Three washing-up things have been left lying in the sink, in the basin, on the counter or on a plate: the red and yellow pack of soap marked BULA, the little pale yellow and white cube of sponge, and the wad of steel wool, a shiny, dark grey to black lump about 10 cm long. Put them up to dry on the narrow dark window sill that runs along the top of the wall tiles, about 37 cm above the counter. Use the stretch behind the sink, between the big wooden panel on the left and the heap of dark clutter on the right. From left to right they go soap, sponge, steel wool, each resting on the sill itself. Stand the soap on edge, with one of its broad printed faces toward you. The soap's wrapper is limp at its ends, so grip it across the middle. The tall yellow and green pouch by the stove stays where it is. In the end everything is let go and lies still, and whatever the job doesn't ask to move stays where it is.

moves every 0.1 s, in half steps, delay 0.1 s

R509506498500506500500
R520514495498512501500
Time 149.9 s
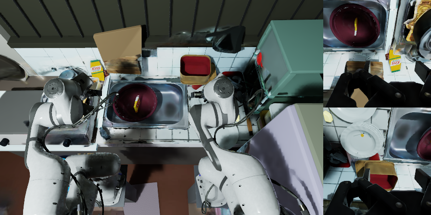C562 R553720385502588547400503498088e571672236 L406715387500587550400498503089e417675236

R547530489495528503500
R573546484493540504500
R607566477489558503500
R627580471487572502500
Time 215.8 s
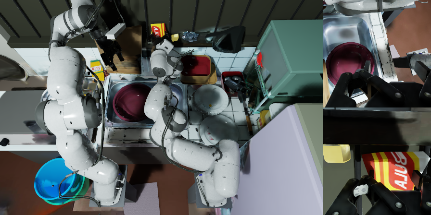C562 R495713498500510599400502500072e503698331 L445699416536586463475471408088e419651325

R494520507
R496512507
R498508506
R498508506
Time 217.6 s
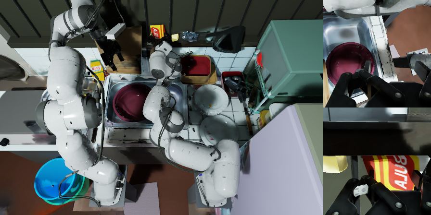C562 R493715499501509600400500501072e502702332 L445699416536586463475471408088e419651325

R502504501
R504504501
R504504499
R504504499
R504504499
R504504499
R504504499498502499517
R504504499498502499517
R502504499498502499517
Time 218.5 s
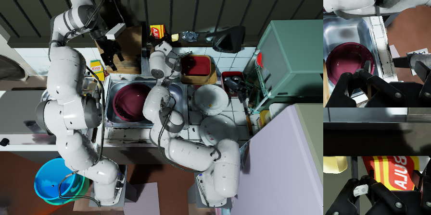C562 R494715499501509600400500501078e501703332 L445699416536586463475471408088e419651325

R501502498498500499510
R499496498
R499494498
R499492498
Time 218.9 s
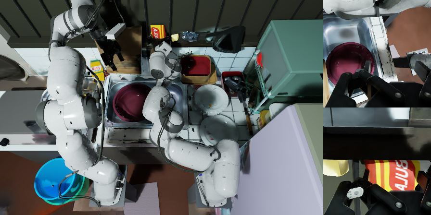C562 R494716499502510600400501502088e501703332 L445699416536586463475471408088e419651325

R499492498
R499492498
R499492498
R499492498
R499492498
R499492496
R500492494
R500494487
R499496483
R500496471
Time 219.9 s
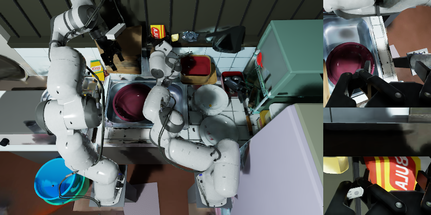C562 R494715499502509600400500502088e501702331 L445699416536586463475471408088e419651325

R504494459
R514484410
R521476364
R526470326
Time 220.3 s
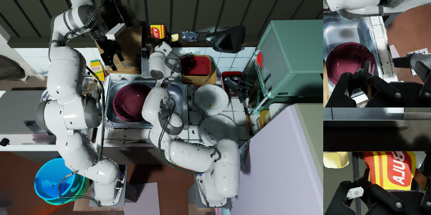C562 R493712493501508600400499501088e500699324 L445699416536586463475471408088e419651325

R528472304
R528480312
R529488331
R527498372
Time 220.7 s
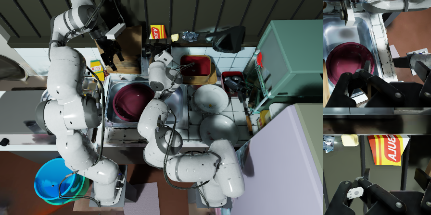C562 R494705468502508600400499502088e497693303 L445699416536586463475471408088e419651325

R527502408
R527506445
R524506469
R520504483
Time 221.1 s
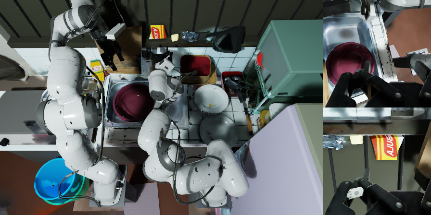C562 R495705458502510599400499502088e498690292 L445699416536586463475471408088e419651325

R516502488
R512500489
R507500490
R503502490
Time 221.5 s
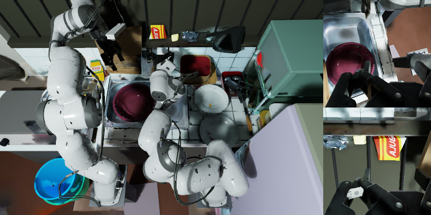C562 R497705458502510599400500502088e498689291 L445699416536586463475471408088e419651325

R500502492
R500502492
R500500494
R500500494
R500500494
R500500494
R500500494
R499500496
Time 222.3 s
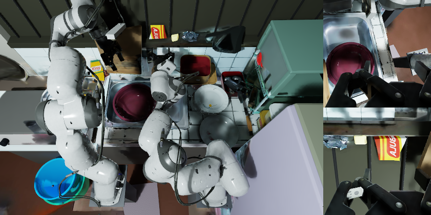C562 R497705457502510599400500502088e498689291 L445699416536586463475471408088e419651325

hold
hold
hold
hold
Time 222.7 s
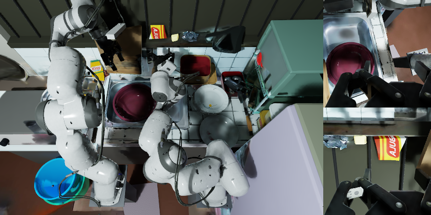C562 R497705457501510599400500501088e499689291 L445699416536586463475471408088e419651325

hold
hold
hold
hold
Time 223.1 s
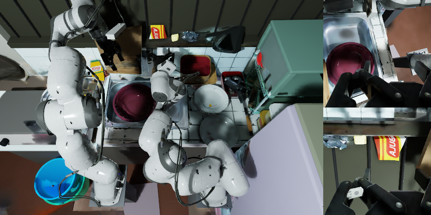C562 R497705457501510599400500501088e499689291 L445699416536586463475471408088e419651325

hold
hold
hold
hold
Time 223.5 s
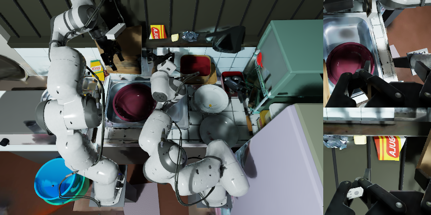C562 R497705457501510599400501501088e499689291 L445699416536586463475471408088e419651325

hold
hold
hold
hold
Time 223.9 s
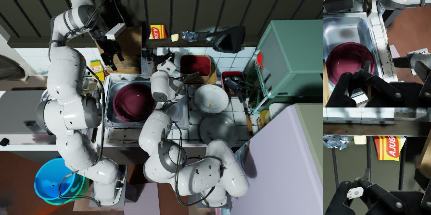C562 R497705457501510599400501501088e499689291 L445699416536586463475471408088e419651325

done
